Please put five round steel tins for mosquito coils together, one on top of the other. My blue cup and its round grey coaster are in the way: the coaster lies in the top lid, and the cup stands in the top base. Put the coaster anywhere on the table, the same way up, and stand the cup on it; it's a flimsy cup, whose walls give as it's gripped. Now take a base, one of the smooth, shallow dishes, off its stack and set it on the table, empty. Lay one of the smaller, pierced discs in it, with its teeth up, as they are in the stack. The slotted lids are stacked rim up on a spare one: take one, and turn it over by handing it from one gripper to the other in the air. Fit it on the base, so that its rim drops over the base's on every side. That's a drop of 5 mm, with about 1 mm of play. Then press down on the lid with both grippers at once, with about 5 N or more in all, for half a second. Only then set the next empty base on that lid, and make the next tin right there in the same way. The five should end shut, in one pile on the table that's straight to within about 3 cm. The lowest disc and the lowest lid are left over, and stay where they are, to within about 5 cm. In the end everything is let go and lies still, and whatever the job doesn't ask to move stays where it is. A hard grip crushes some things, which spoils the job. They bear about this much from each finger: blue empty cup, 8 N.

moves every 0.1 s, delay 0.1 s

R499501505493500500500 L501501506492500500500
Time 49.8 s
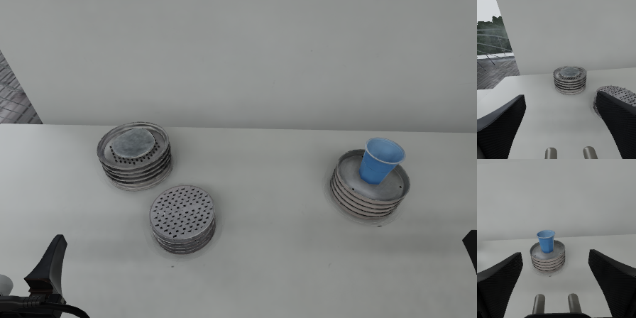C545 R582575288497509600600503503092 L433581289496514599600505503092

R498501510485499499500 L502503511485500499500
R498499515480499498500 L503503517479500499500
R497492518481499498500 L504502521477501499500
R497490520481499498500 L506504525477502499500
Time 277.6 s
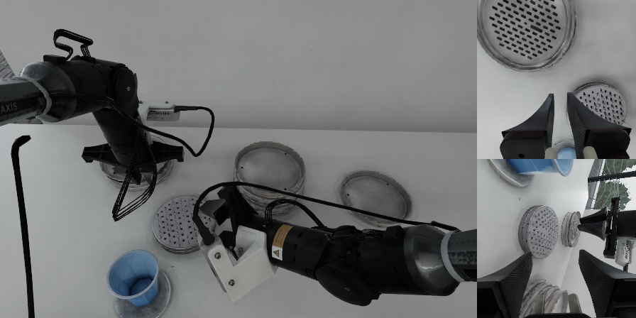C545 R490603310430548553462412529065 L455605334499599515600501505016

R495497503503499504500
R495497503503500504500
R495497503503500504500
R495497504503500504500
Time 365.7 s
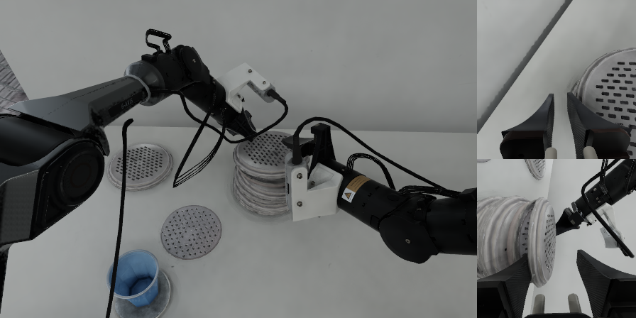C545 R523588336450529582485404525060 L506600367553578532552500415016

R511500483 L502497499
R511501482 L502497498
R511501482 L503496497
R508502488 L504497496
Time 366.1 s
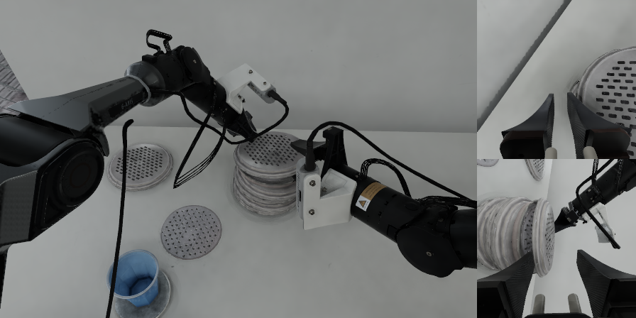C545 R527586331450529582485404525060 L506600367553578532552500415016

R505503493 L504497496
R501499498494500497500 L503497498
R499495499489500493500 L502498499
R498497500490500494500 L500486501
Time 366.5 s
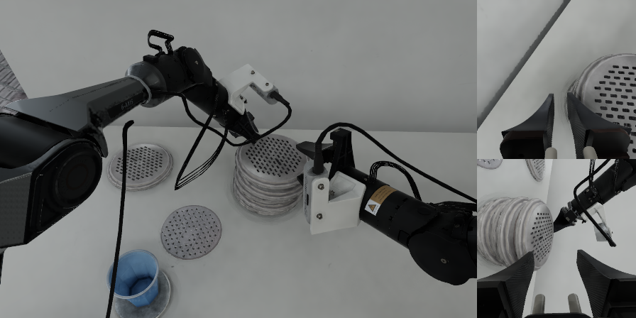C545 R527583330451535580482406529060 L507599366553578533552500415016

R499502499493500495500 L499477502
R500507498497500497500 L499472502
R501507499 L500478495
R501505500 L502487490
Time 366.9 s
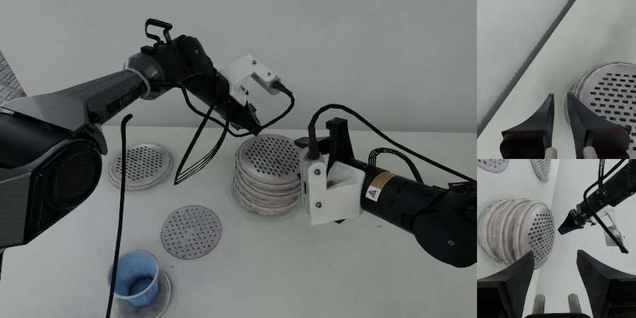C545 R527583329451538579480408533060 L508593366554577533552500415016

R501505500 L503493488
R501505500 L504498488
R501505500 L503499491
R501505499 L502499494
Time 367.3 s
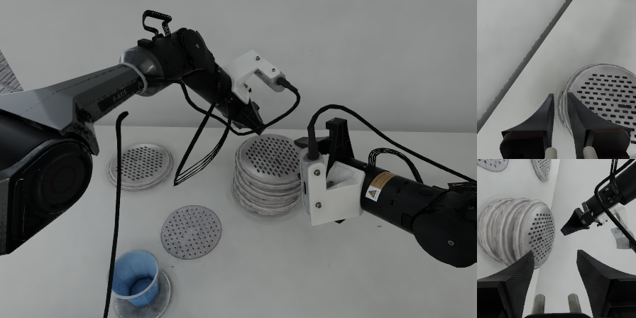C545 R527583329452538579480408532060 L509592362554578532552499414016

R500504499 L502498495
R500504499 L502498494
R501504500 L502499496
R501502500
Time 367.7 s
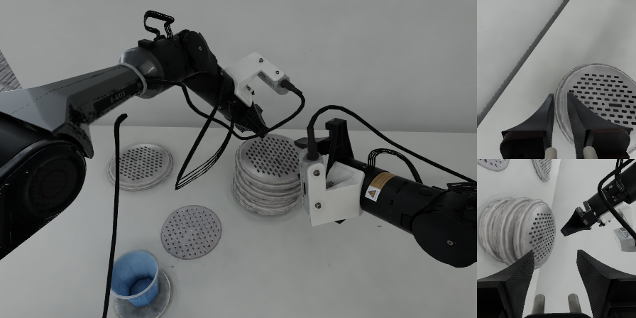C545 R527584330452539579479408533060 L511591359554578532552499414016

R500501499
L498500502
L498500502
L498500502
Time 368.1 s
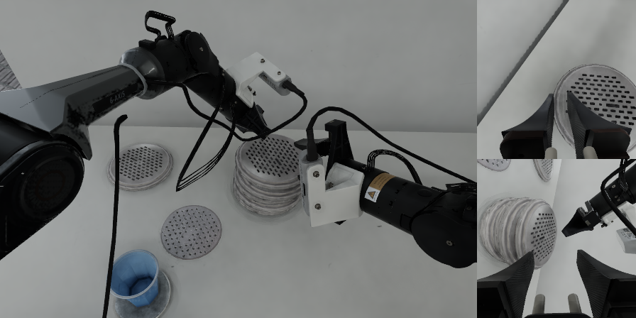C545 R527584329452539579479408533060 L510591359554578533552500415016

hold
hold
hold
hold
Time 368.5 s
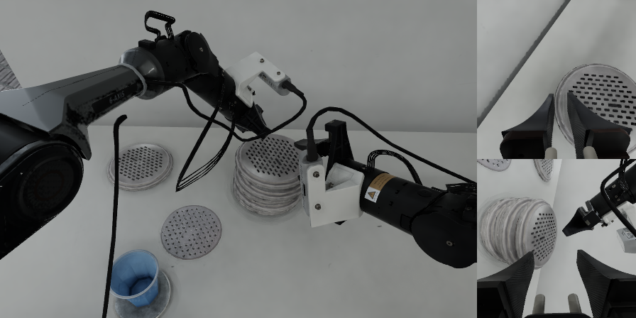C545 R527584329452539579479408533060 L510591359553578534552501415016

R497506505500500500466 L502504498
R494513510500500500466 L504509496
R492516514500500501479 L505511495
R491511516 L506511495
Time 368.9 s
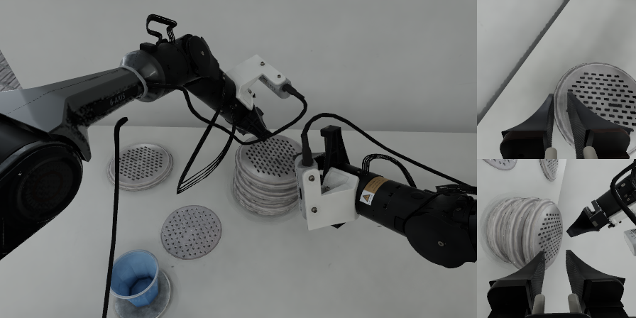C545 R526590330453543577477410536027 L511593358553578534553501415016

R491503515503500503500 L505508497
R494501510503500502500 L503507497500501500500
R497501506 L501508497499502501500
R499504503500500500500 L500509497
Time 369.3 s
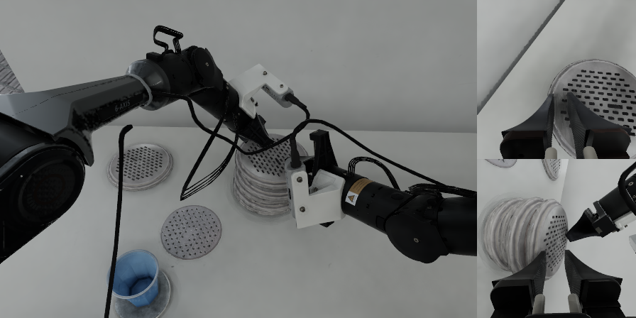C545 R524592333452541578479409535026 L511596357552578533553500415016

R500504502 L501506498
R501506500 L500508497498502502500
R501508500497500498500 L499511496497502502500
R502511499496500498500 L499513495497502503500
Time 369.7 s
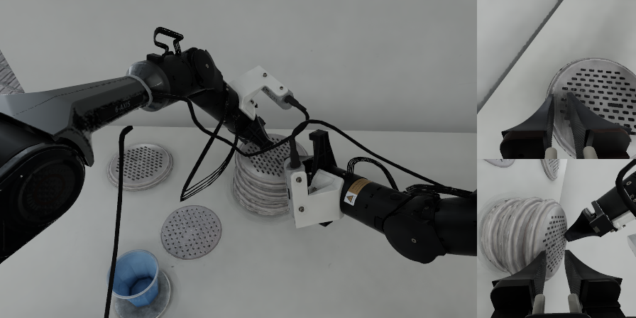C545 R524592334452541578479409535026 L511596357552578533553501415016

R502512498496500498500 L498513494496502503500
R502511498496500498500 L499513494496502503500
R502511498496500498500 L499513495497502503500
R502511498496500498500 L499512495497502503500
R502511498496500498500 L499513495496503502500
R502511499496500498500 L499512495496502502500
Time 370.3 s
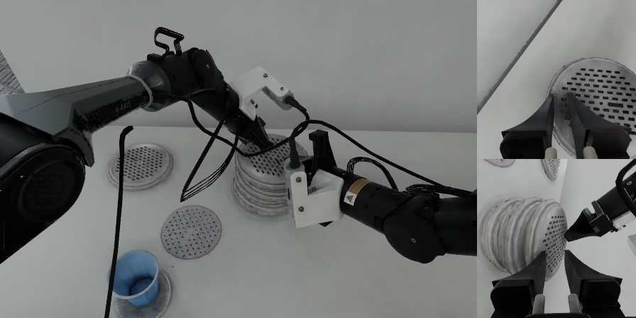C545 R524593334452541578479409535026 L511596357552579533552501415016

R502510498497500498500 L499512495497502502500
R502510498497500498500 L499511495497502502500
R502509498497500498500 L499510496497501502500
R502508498497500498500 L499510496497501502500
